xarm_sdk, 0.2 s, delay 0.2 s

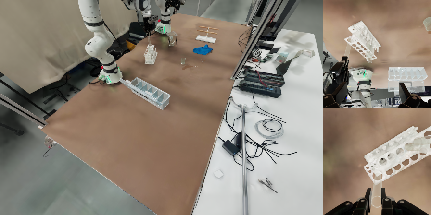R 70 9 214, 0 0 -100, -16 -99 0, 20. L 229 154 372, -12 -70 -70, 99 -16 0, 88. Camera 859 -1113 845, -30 49 -82, 88 48 -3
right.set_servo_cartesian([70.4, 9.2, 214.1, 179.9, 0.2, -9.1])
right.set_gripper_position(198)
left.set_servo_cartesian([228.7, 153.7, 371.9, 180.0, 45.2, 80.5])
left.set_gripper_position(850)

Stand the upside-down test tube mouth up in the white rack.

right.set_servo_cartesian([69.9, 9.7, 166.4, 180.0, 0.1, -9.0])
right.set_gripper_position(2)
left.set_servo_cartesian([228.6, 153.6, 371.8, 180.0, 45.2, 80.5])
